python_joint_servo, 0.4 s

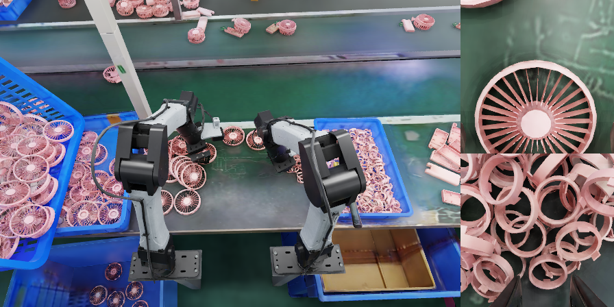R joints 16 103 63 -50 21 88, 307 -183 32, 9 -34 -94, -95 -31 3, 33. L joints -9 116 82 -51 14 65, 383 104 32, 5 -25 -97, -97 -26 2, 98. Camera -119 3 825, 52 0 -86, -3 -100 -2
right.servo_j([0.279, 1.795, 1.092, -0.879, 0.361, 1.530])
right.gripper.move(0.033)
left.servo_j([-0.163, 2.026, 1.434, -0.885, 0.237, 1.130])
left.gripper.move(0.098)

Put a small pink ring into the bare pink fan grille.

right.servo_j([0.274, 1.803, 1.089, -0.876, 0.362, 1.534])
right.gripper.move(0.032)
left.servo_j([-0.164, 2.034, 1.426, -0.866, 0.236, 1.127])
